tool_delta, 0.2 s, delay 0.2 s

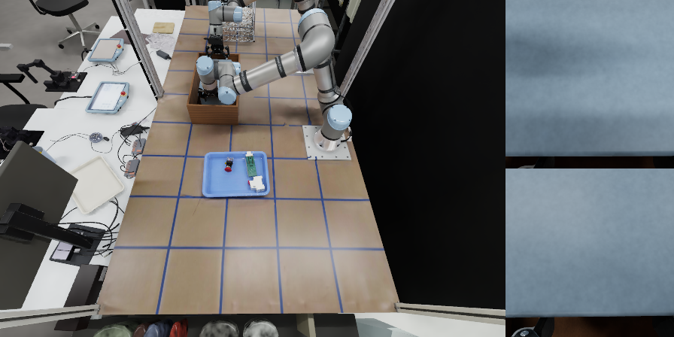R -188 885 1302, 1 95 -32, -100 0 -1, 88. L -187 886 962, 0 95 32, 100 0 1, 88. Camera 999, 4 86 50, 100 -4 0

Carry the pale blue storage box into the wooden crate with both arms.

R502499512500501499500 L499501512500501500500
